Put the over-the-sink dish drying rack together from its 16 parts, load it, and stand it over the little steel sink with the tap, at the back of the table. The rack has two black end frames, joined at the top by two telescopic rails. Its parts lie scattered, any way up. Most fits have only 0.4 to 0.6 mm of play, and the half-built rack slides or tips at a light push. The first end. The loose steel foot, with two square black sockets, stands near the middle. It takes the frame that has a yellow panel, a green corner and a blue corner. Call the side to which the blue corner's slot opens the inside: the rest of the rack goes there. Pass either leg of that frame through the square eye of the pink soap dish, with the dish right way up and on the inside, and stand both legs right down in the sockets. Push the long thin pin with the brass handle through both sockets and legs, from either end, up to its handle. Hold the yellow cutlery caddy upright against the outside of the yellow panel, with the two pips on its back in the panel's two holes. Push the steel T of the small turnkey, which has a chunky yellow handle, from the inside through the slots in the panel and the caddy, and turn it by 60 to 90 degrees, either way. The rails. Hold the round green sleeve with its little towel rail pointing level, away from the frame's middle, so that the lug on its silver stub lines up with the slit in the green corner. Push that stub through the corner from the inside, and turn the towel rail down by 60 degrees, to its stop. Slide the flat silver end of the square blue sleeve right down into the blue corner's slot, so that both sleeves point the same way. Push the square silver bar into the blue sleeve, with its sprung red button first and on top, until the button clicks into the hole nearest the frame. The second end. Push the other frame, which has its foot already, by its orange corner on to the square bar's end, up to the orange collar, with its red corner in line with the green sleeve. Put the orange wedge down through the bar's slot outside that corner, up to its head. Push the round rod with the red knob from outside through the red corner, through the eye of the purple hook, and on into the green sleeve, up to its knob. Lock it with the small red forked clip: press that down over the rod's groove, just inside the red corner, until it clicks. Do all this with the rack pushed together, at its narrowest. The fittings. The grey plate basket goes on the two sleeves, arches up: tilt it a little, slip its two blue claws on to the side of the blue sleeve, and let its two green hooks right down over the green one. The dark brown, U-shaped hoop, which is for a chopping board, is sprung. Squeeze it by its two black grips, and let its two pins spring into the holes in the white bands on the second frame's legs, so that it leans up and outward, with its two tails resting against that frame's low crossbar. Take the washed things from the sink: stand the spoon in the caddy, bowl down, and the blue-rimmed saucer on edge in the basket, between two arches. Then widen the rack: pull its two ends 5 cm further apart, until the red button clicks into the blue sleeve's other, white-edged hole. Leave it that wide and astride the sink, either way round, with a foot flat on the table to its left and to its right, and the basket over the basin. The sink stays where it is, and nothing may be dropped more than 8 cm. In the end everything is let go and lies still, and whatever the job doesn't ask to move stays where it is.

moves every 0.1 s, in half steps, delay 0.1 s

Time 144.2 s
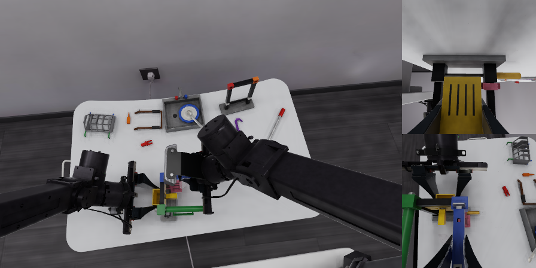C568 R490653283437577501498496600013 L475674274577564501498500600040

R500516502
R500516502
R502514500
R502514500
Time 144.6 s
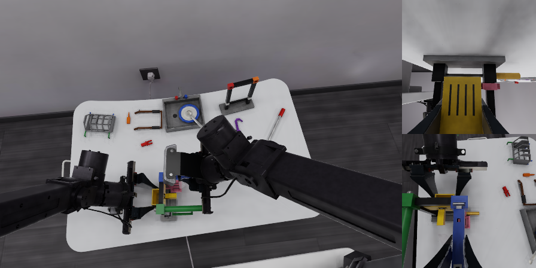C568 R490653284436577501497496600013 L475674274577564502497501600040

R504514501
R504514501
R504514499
R504514499
R504512501
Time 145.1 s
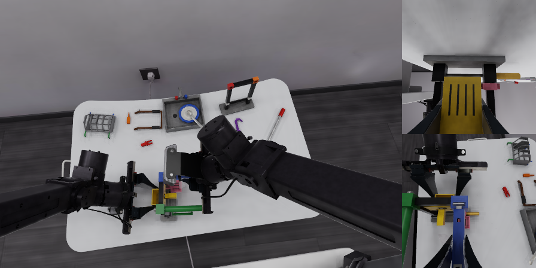C568 R490653284436577501497496600013 L475674274577564502497501600040

R504512501
R504512499
R504512499
R504512501
R504512501
R504512499
R502506500
R502500502
R504496501
R502492500
R500492500
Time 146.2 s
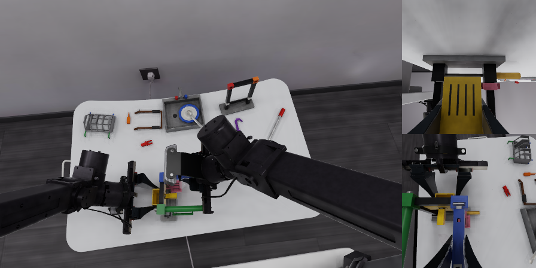C568 R490653284437578501497497600013 L476674274577564502498500600040

R500492500
R500492500
R500492500
R500492500
R500492500
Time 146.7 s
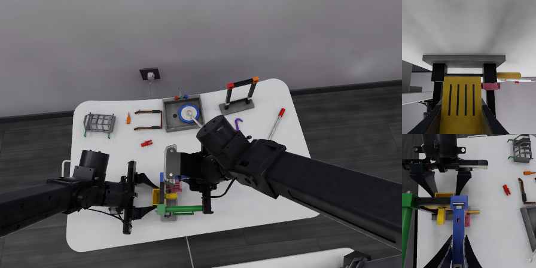C568 R491653284438578501498496600013 L476674274577564502498500600040

R498494500
R498496500
hold
hold
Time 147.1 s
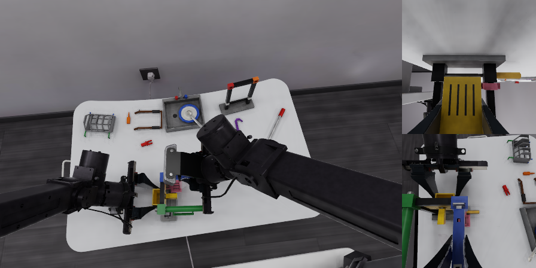C568 R490653284437578501498496600013 L476674274577564502498500600040

R500504500
R500508500498498502490
R500512502
R500514500
R500516500
R500514500
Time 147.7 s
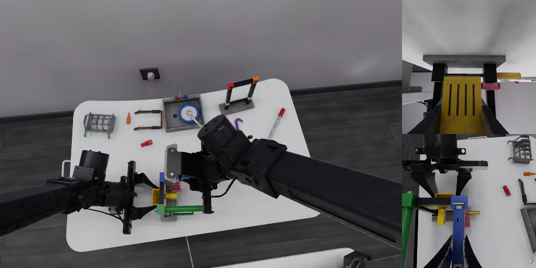C568 R490654284436577501497497600013 L475674274577564501498500600040

R500512500
R500510500
R502510502
R502510500
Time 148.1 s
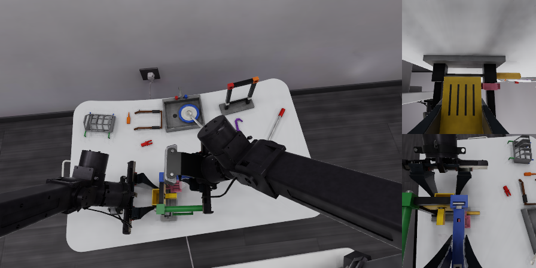C568 R490654284436577501497497600013 L475674274577564502497501600040

R502508500
R502508500
R502508500
R502506500
R502506500
R502506500
R502506500
R502506500
R502506500
R502506500
R502502500
R502498500
R502494500
R502492500
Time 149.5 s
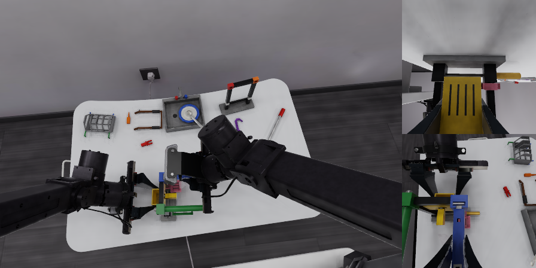C568 R490654284436577500497497600013 L475674274577564502497501600040

R502492500
R500492500
R498490500
R498490500
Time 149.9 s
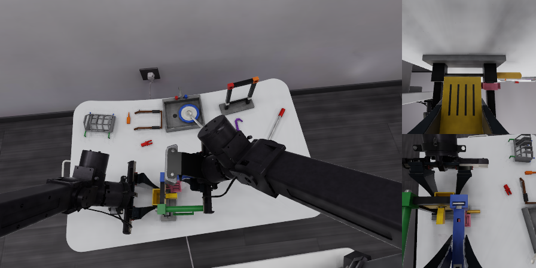C568 R491654284437578500497497600013 L476674274577564502498500600040

R498490500
R498492500
R498492500
R498494500
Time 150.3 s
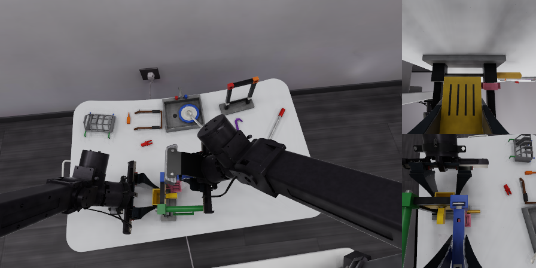C568 R491654284437578500497497600013 L476674274577564502498500600040

R498496500
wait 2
R500502500
R500504500
R500506500
R502510500502500500490
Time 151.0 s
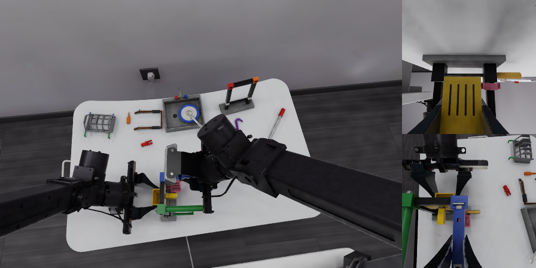C568 R490653284437577500497497600013 L475674274577564502498500600040

R502512502
R502512502
R504512501
R504512501
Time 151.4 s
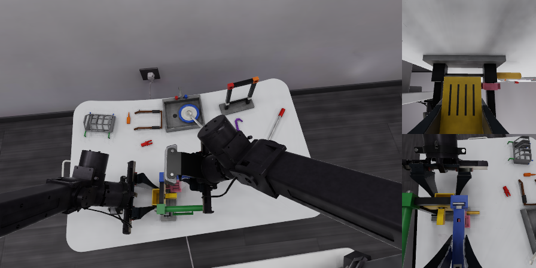C568 R490654284436577501497496600013 L475674274577564502497501600040

R504510501
R504510501
R504512501
R504510501
R504510501
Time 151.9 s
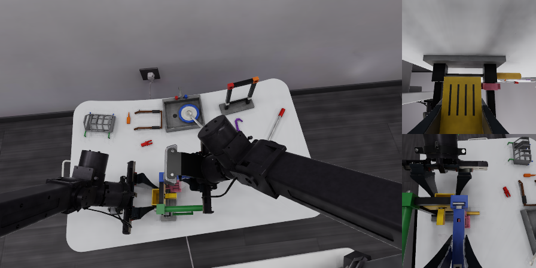C568 R490654284435576501497496600013 L475674274577564502497501600040

R504508501
R504508501
R504508501
R504508499
R504506499
R504506501
R504506501
R504506499
R504508499
R504508499
R504506499
R504506499
R502504500
R500500500
R500500500499500496514
R502502500499500496509
R500500498500500498506
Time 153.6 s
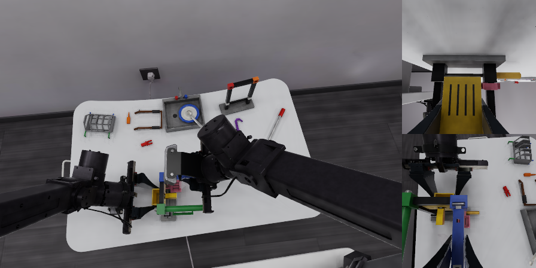C568 R491656284438579501497496600022 L476674274577564502498500600040

R493488497
R493486497
R493488497
R495488497
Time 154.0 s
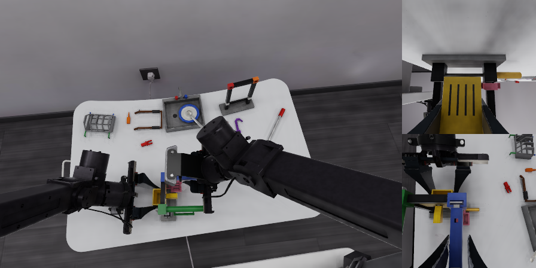C568 R491656284438579501497496600021 L476674274577564502498500600040

R496490499
R496494499
hold
R491494498
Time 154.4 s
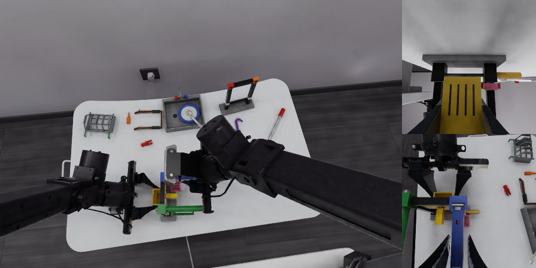C568 R490654284437578501496496600021 L476674274577564502498500600040

R484488499
R473480499
R471482500
R477490499
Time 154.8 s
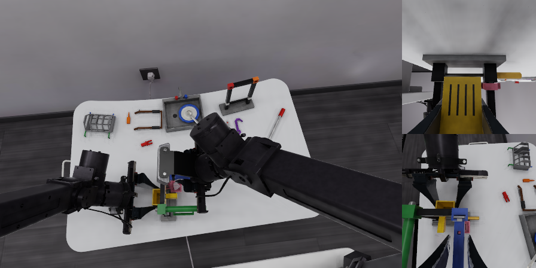C568 R485650283436577500495496600021 L476674274577564501498500600040

R484496501
R495502503501504496479
R501504504501502496479
R503506504501502496491
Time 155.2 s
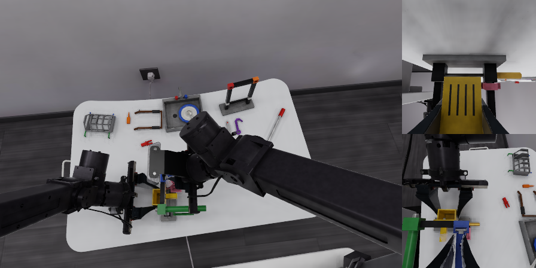C568 R483649283436577500496496600000 L476674274577564501498500600040

R503506504
R501506504
R501506504
R501506504
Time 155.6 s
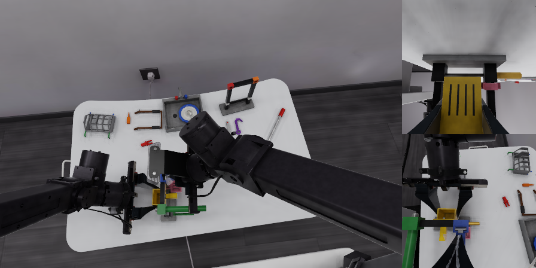C568 R483649283437578501496496600000 L476674274577564501498500600040

R502504502
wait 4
R500506500
R500510500
R498514500
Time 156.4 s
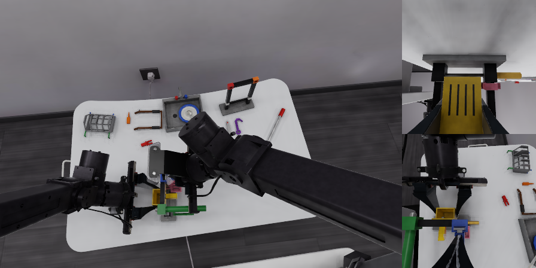C568 R483650283437578501496496600000 L476674274577564501498500600040

R498514502
R498512502
R500510500
R500508500
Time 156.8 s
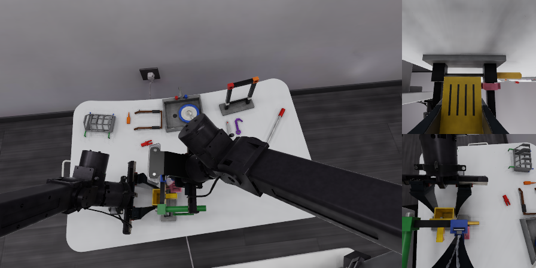C568 R483651284437578501496496600000 L476674274577564501498500600040

R502508500
R502508500
R502508500
R502508500
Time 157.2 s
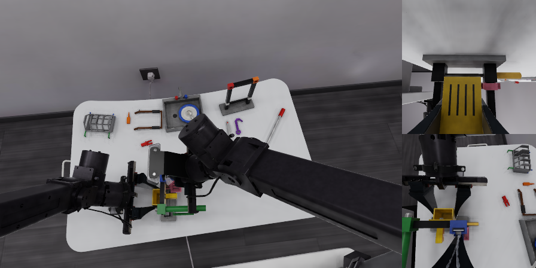C568 R483651284437577501496495600000 L475674274577564501498501600040

R504508497
R504506497
R504506499
R504506499
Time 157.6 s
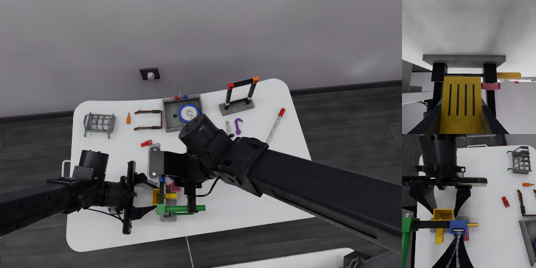C568 R482651284436577501496495600000 L475674274577564502498501600040

R504506499
R504506499
R504504499
R504504499
R504504499
R504504499
R504504497
R504504497
R502504498
R502504498
R504504497
R502502498
R502502498
R504506497
R504508497
R504508497
R504510497
R504510499
R504510499
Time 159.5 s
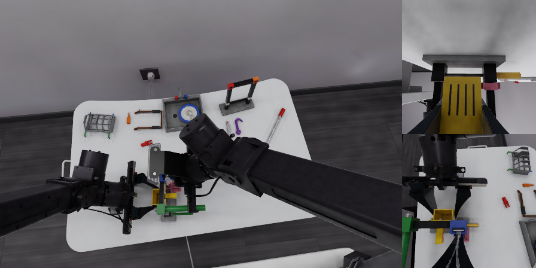C568 R482651284436577501496495600000 L475674274577564502497501600040

R504510497
R504508497
R504510497
R504510497
R504510497
R504510497
R504510499
R505510497
R505510497
R504510497
R504510497
R505500497
R504490497
R510488498499500496530
R512486500500500498530
R517482505502502502522
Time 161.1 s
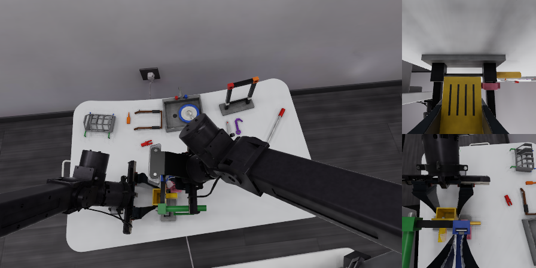C568 R484652282438579498495498600025 L476674274577564502498500600040

R518478509505502503505
R506462507506498511500
R498460509507496513500
R495466507505496513500
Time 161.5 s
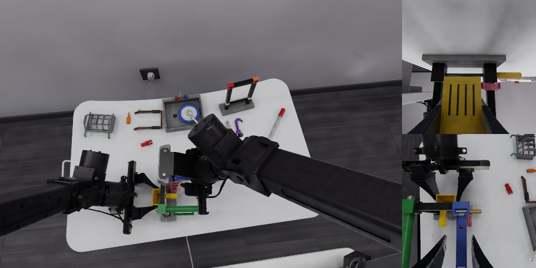C568 R490652283442581501498498600030 L476674274577564502498500600040

R495466505503496514500
R495464503503496514500
R496462503505496513500
R490466502505496513500
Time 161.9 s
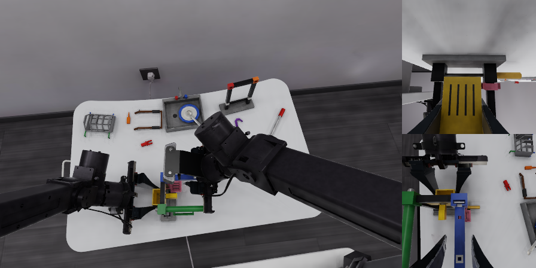C568 R493652284442581501498498600030 L476674274577564502498500600040

R484468501503496514500
R482470502503496514500
R482468504503496514500
R480468504505496513500
R480468504505496513500
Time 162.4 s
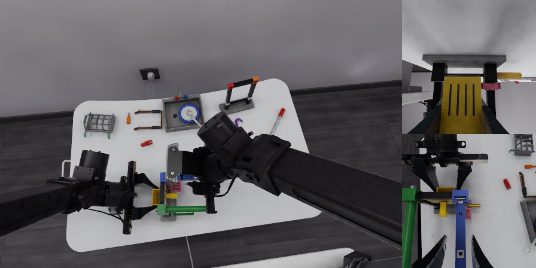C568 R493651283441581500498498600030 L476674274577564501498501600040

R482474504504498511500
R488482502504498507500
R492490502
R496496501
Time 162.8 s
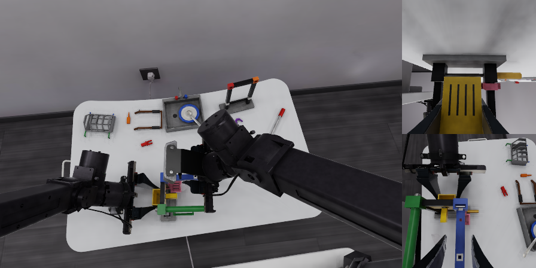C568 R491648284438578501497496600030 L476674274577564501498501600040

hold
hold
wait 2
R506498507498508498500
R509496516495516495500
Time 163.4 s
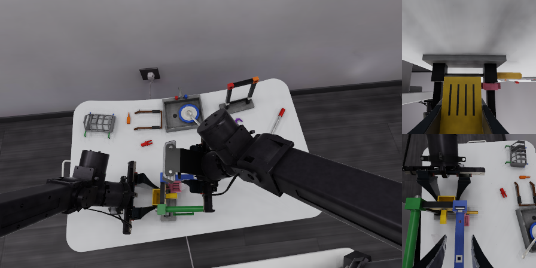C568 R491648284437578501497496600030 L476674274577564501498501600040

R525496532490536490500
R538498545487552484500
R560508553484568483496
R573516557482578483500
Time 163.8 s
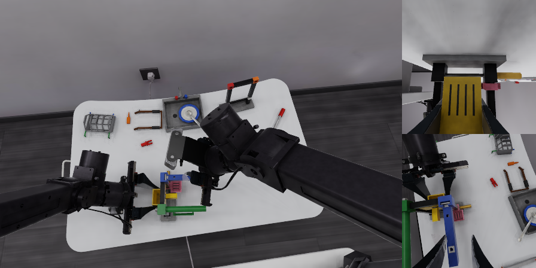C568 R496646290443582512523502597029 L476674274577564501498501600040

R592538549482586483500
R604554538480588484500
R617570525485590487500
R622576518490592490500
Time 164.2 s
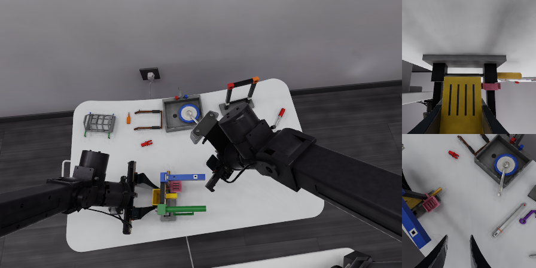C568 R514655297462588527569507572027 L476674274577564501498501600040

R610572508494584493500
R593562505499576494500
R562546506503562495500
R542536506507552494500
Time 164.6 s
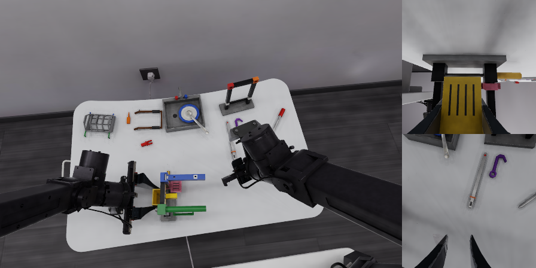C568 R530667296480591537594506534027 L476674274577564501498501600040

R504532511511538494500
R480534514513528491500
R474536524511520494500
R482536530511516496500
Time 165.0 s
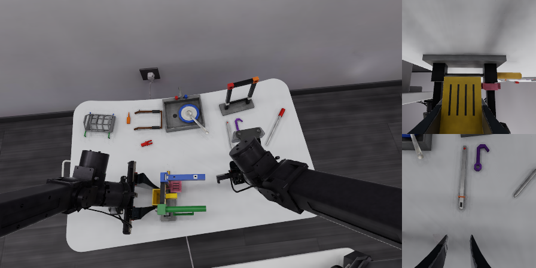C568 R527674297489589544598502519027 L476674274577564501498501600040

R495534527507510496500
R502528520505506495500
R507514515503506495500
R510506510503504495500
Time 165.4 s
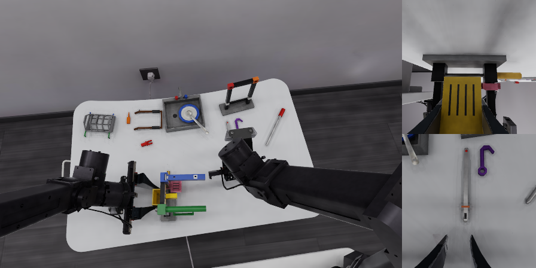C568 R525679300491588546599502516027 L476674274577564501498501600040

R512502508503504495500
R511502504503504495500
R511504504503504495500
R511504504503504495500
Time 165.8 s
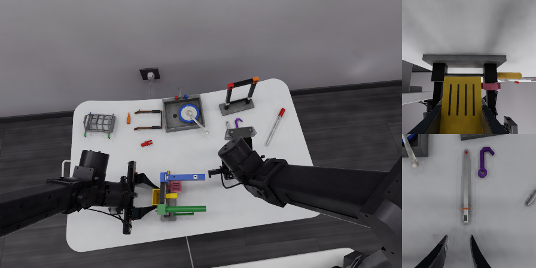C568 R525678301491588547599502516027 L476674274577564501498501600040

R509504502
R506502501
R504500499
hold
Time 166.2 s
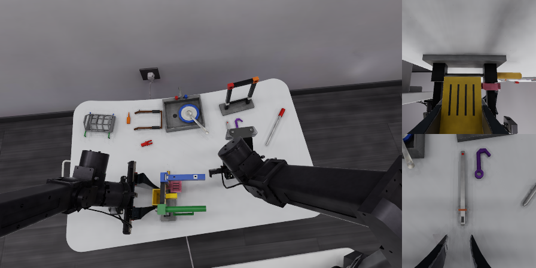C568 R526679301493588548599500515027 L476674274577564501498501600040

hold
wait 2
R499512506
R498522513
R497526517
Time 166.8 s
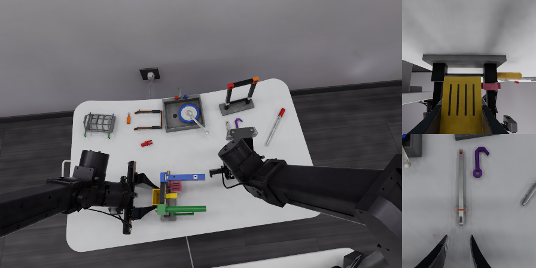C568 R527681302494588547599499514027 L476674274577564501498501600040

R493520518
R493514514
R492512510
R491512508
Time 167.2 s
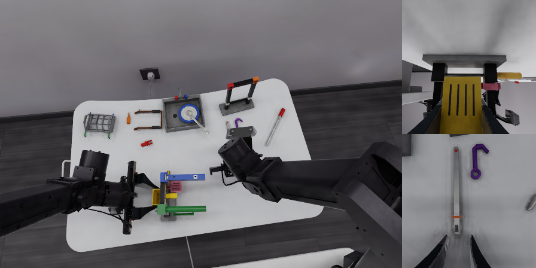C568 R527685304495588548599499513027 L476674274577564501498501600040

R491512508
R492512510
R492512510
R491508506
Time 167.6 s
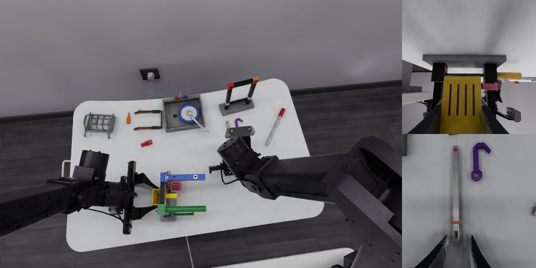C568 R527687306495588548599499513027 L476674274577564501498501600040

R493504504
R494500501
R494500501
R494500499
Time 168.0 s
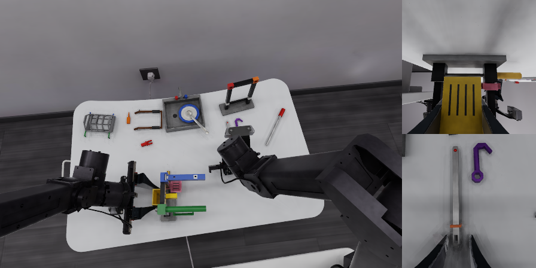C568 R527687306494588548599499513027 L476674274577564501498501600040

R494500499498498502474
R496500501500498502474
R496502499500498500487
R500502500500500500494
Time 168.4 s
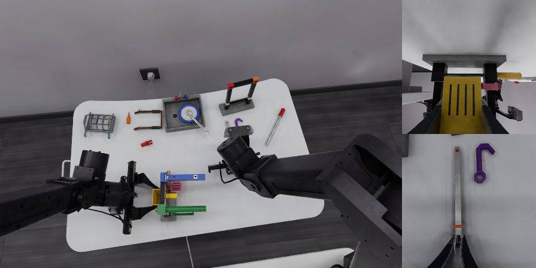C568 R526687306493588548599500514007 L476674274577564501498501600040

R500500500500500500494
R500500498500500500494
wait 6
R502488500
R502476500
R500454500
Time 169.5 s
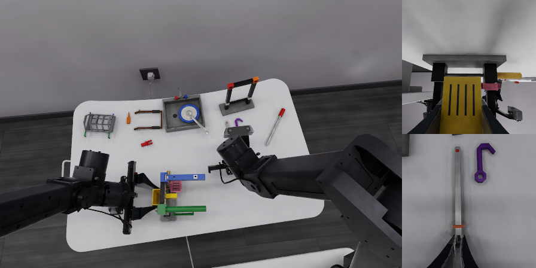C568 R526686306493588547599500514007 L476674274577564501498501600040

R498438502
R504440501498492498494
R512452500495484495494
R525466491487468488494
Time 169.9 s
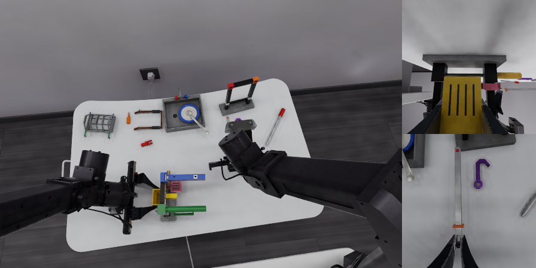C568 R527676305492588546598499518007 L476674274577564501498501600040

R530470488485456487494
R540472477481438488494
R545476470479424488494
R545476460482412493494
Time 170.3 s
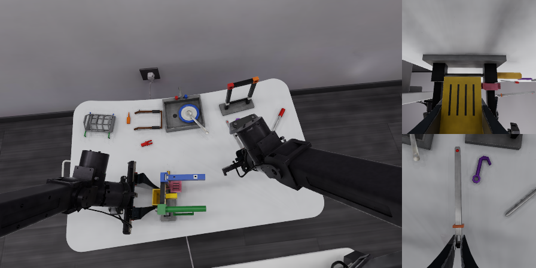C568 R534671302486594532587496549007 L476674274577564501498501600040

R541476453484408499494
R535468450490406510494
R530462449495408517494
R518456449503412524494
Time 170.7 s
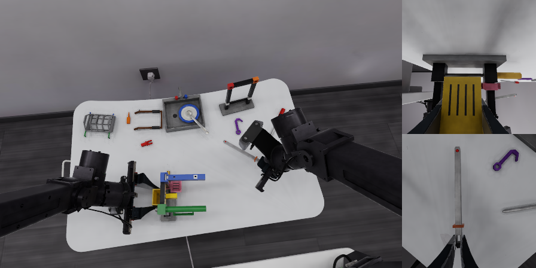C568 R543666295471595513549503587007 L476674274577564501498501600040

R510454449508418527494
R493456455512432528494
R480460461513444526494
R462470475510464520494
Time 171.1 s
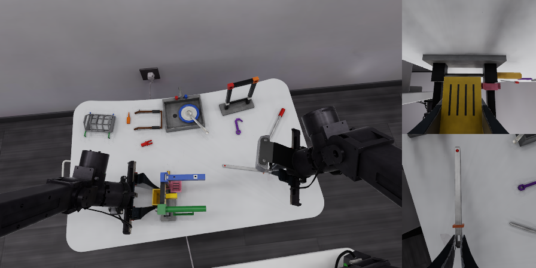C568 R543659287454589503508501600007 L476674274577564501498501600040

R454478483505478515494
R457486488500490510494
R467490497500496508494
R480492502499500506494
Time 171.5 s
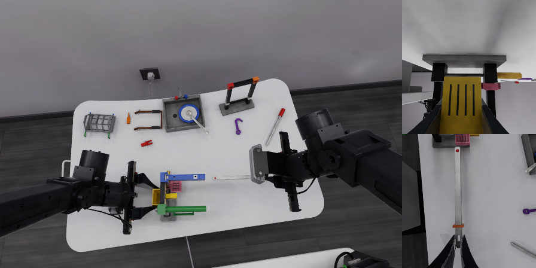C568 R537657285450587500498499600007 L476674274577564501498501600040

R488492502
R492492502
R492492502
R492492502
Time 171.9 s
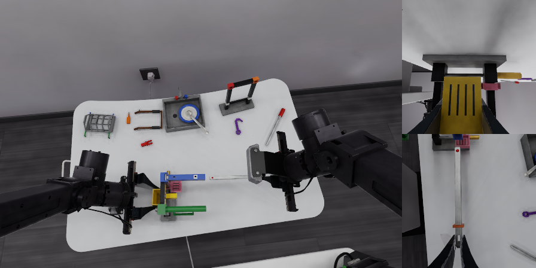C568 R536657285450586500498499600007 L476674274577564501498501600040

R494494499
R496496499
R496496499
hold
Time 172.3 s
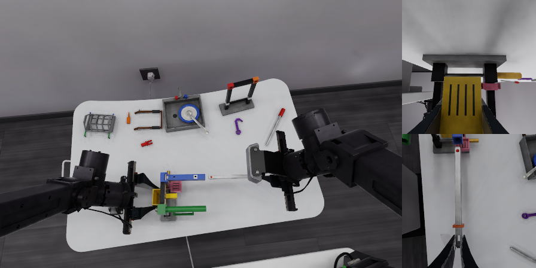C568 R536656285448586500498499600007 L476674274577564501498501600040

hold
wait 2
R496500499
R489498498502500500494
R490498500
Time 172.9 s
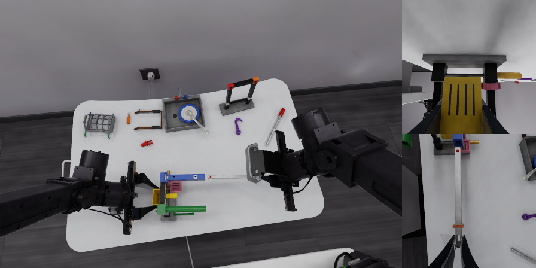C568 R534656284448585499498500600007 L476674274577564501498501600040

R490498502
R491500504
R489500504
R485498505
